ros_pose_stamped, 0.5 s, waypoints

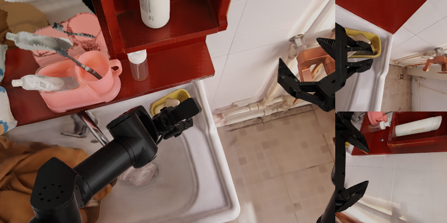R 483 -344 177, 94 23 -26, 25 -97 4, 95. L 502 -131 -236, 30 -52 -80, -95 -26 -18, 18. Camera 166 17 902, 30 -8 -95, -24 -97 0
right_pose: {position: {x: 0.4826, y: -0.3442, z: 0.1766}, orientation: {x: -0.785, y: -0.113, z: -0.607, w: 0.060}}
right_gripper: {position: 0.0946}
left_pose: {position: {x: 0.5021, y: -0.1313, z: -0.2356}, orientation: {x: 0.738, y: -0.597, z: 0.294, w: 0.114}}
left_gripper: {position: 0.0176}

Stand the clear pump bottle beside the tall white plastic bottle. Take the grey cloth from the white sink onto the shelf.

right_pose: {position: {x: 0.4826, y: -0.3355, z: 0.1726}, orientation: {x: -0.784, y: -0.115, z: -0.607, w: 0.062}}
right_gripper: {position: 0.0583}
left_pose: {position: {x: 0.4867, y: -0.1098, z: -0.2032}, orientation: {x: 0.738, y: -0.597, z: 0.293, w: 0.114}}
left_gripper: {position: 0.0190}
